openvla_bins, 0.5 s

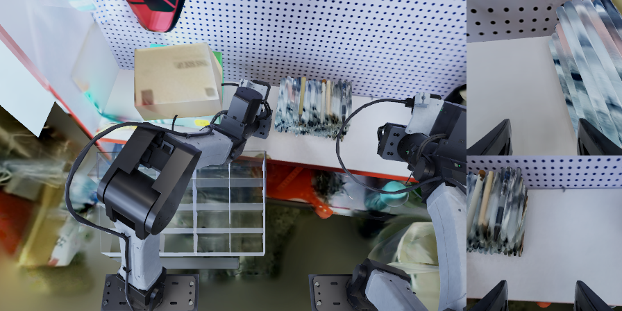R 341 -48 702, 2 -37 93, 99 13 3, 47. L 71 -113 863, 39 -38 84, 91 27 -30, 47. Camera 798, -2 -42 -91

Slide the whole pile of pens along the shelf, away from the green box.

118 131 130 132 127 129 122 130 124 138 128 133 128 121
